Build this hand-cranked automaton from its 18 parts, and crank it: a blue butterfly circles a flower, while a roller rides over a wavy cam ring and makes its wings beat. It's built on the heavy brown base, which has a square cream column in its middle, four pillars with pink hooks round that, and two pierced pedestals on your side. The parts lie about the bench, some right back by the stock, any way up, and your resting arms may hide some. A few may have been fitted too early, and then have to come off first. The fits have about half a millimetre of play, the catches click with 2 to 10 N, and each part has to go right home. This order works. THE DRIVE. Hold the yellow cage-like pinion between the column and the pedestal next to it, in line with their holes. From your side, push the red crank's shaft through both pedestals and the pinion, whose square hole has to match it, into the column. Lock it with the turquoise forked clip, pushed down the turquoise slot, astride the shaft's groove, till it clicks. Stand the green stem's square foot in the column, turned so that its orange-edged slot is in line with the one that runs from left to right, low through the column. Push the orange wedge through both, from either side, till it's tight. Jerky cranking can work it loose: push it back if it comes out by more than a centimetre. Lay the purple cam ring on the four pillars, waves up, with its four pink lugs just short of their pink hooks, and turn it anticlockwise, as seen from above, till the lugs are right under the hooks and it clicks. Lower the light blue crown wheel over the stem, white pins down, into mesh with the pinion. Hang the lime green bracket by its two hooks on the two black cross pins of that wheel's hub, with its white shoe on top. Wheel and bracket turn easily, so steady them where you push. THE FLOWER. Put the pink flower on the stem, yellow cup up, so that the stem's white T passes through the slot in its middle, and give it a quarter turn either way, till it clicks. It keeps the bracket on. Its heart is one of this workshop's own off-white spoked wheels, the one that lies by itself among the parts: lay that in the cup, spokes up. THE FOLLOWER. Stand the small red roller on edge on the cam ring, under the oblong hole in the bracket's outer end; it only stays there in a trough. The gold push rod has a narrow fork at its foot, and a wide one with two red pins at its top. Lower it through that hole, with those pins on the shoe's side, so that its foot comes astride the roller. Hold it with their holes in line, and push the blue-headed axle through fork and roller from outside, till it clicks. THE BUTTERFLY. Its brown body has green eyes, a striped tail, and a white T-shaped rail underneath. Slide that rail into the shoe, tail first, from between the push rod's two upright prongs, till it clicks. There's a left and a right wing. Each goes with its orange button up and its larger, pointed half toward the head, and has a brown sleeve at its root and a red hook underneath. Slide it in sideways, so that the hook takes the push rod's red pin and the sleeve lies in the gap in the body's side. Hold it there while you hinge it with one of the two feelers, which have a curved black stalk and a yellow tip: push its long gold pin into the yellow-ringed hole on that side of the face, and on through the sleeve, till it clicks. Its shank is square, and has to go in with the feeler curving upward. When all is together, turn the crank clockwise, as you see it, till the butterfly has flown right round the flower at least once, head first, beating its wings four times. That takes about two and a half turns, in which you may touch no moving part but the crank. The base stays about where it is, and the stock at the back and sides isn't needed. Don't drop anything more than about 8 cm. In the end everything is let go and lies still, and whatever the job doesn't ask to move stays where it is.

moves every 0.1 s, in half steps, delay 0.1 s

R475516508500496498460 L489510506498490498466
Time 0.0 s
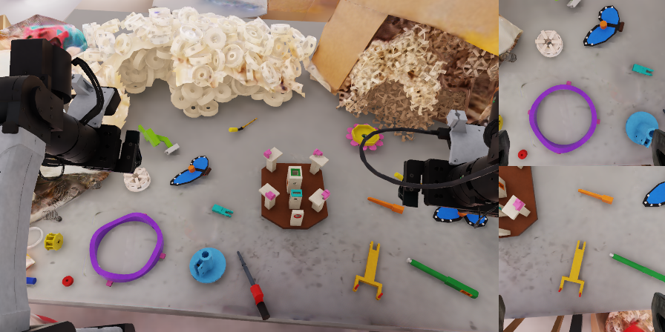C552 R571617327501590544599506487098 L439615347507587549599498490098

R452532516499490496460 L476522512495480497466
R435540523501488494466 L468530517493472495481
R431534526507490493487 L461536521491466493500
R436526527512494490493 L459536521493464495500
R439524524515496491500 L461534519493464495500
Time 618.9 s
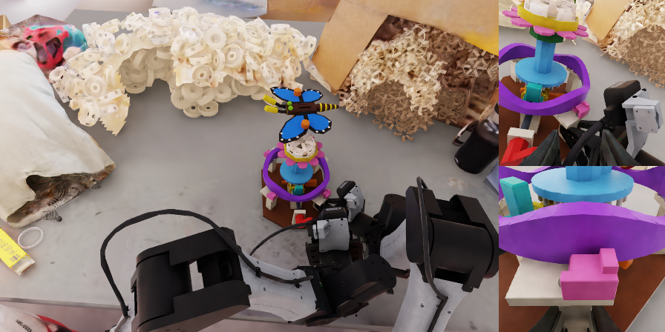C552 R540680363429523567569500573016 L541655342507513599596471497030

R495500497 L449624498480502548500
R495500497 L449622498480502548500
R495498497 L449622498480502548500
R495500497 L451620498480502550500
R495498497 L459608497482504548500
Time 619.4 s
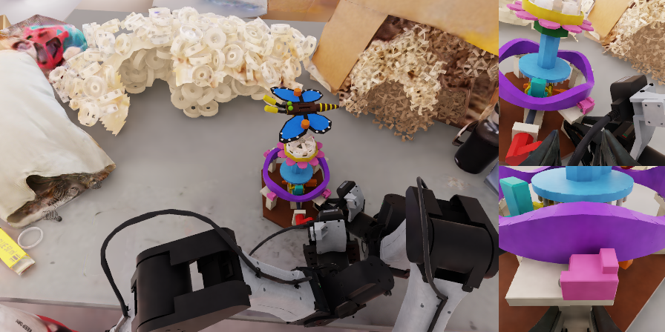C552 R540680363429523567569500573016 L539659341507516598596474498030

R495500497 L465584498485502541500
R495500497 L472552501489502532500
R495500497 L480532499492500526500
R495498497 L484524499493500521500
R495500497 L489514498496500515500
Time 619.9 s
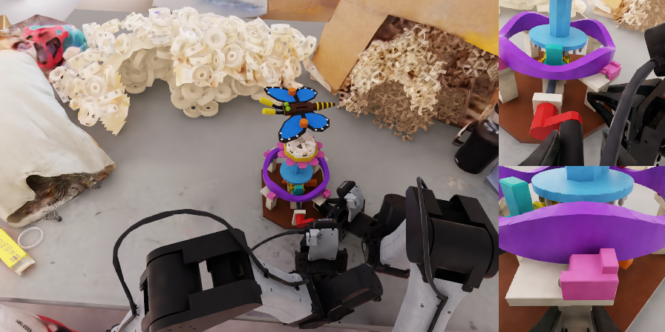C552 R540680363429523567569500573016 L536670341506523597599488497030

R495500497 L494502499499500508500
R495500497 L498496500
R495500497 L500494500
R495498497 L500492500
R495498497 L500492502
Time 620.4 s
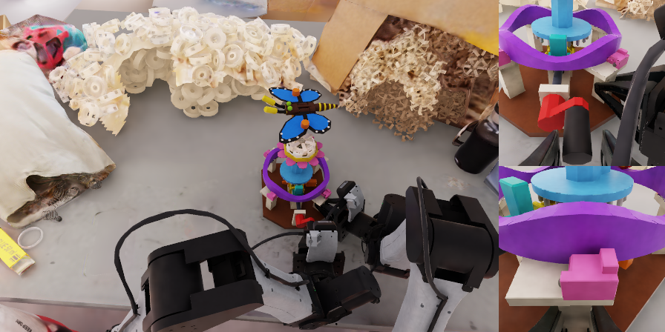C552 R540680363429523567569500573016 L535671341505525597600491497030

R495498497 L500492502
R495498497 L500492502
R495500497 L500492502
R495500497 L500492502
R495500497 L500492500
R495498497 L500492500
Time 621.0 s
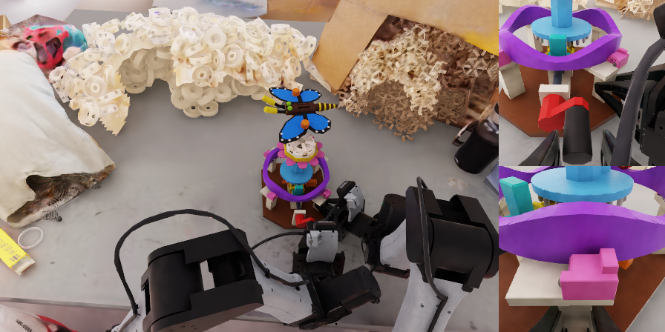C552 R540680363429523567569500573016 L535671341505525597600492497030

R495498497 L500494500
R495500497 L500496500502498498494
R495498497 L500498500502500500494
R495500497 L500498500500500500488
R495500497 L500500500500500500488
R495500497 L498500498500500500489
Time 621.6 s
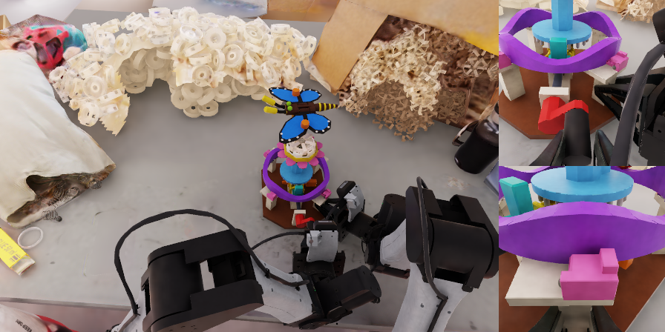C552 R540680363429523567569500573016 L535671341504524597600492498017

R495500497 L500500500500500500491
R495500497 L500500500500500500494
R495500497 L500500500500500500494
R495500497 L500500500500500500504
R495500497 L500500500
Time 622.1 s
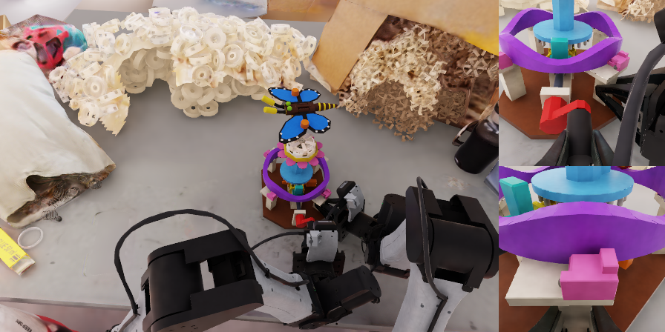C552 R540680363429523567569500573016 L535671341504523597600492498016

R495500497
R495500497
R495500497
R495498497
R495498497
R495500497
R495506493498496502500 L508492499501500494500
R494512491494496503500 L518482499502502488500
R494516489492496503500 L526480498502504486500
R494522487490498504500 L538478496503504481500
R493528485487498504500 L547486492501508480500
R495534483485498505500 L557494490498510478500
R495534483485498505500 L554512493495512483500
R495534483485498505500 L553526491490514488500
R495534483485498505500 L545540488487516494500
R493534483485498505500 L538552487486516500500
R493534483485498505500 L530564487483516505500
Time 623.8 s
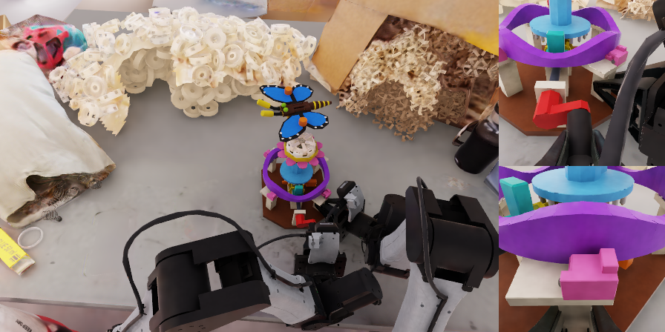C552 R540680363429523567569500573016 L536673341504523597600492498016

R495534483485498505500 L520574485480516512500
R495534483485498505500 L510580484478516516500
R493534483485498505500 L499588484477516520500
R495534483485498505500 L487594484476514524500
R495534483485498505500 L477598482474514529500
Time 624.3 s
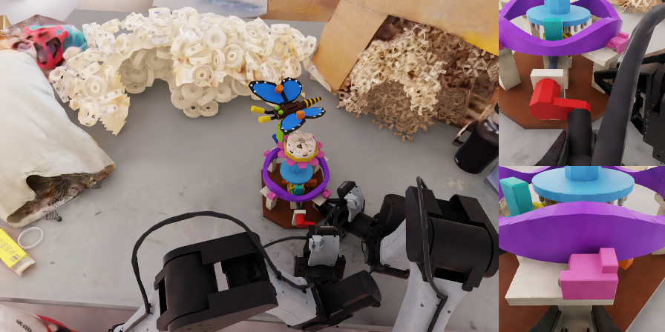C552 R540680363429523567569500573016 L536676341504524597600495498016

R493534483484498503500 L466600481473514531500
R493534483484498503500 L457598483473512535500
R495534483484498503500 L455582485477508532500
R495534483484498503500 L459572485481508530500
R495534483484498503500 L451566488481506530500
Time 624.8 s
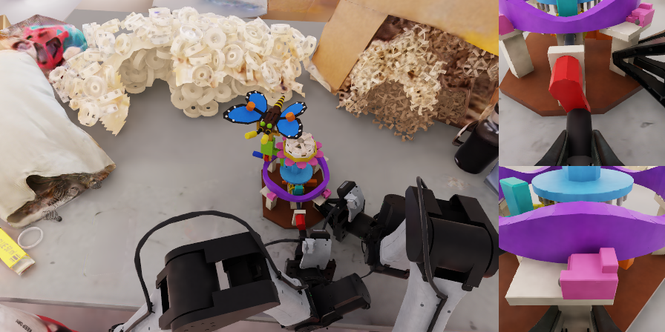C552 R540680363429523567569500573016 L530682341501527596600502498016

R493534483484498503500 L445560489481504530500
R493534483484498503500 L444552491483502529500
R493534483484498503500 L440546494485500529500
R495534483484498503500 L439536496487498529500
R493534483484498503500 L437528498490498528500
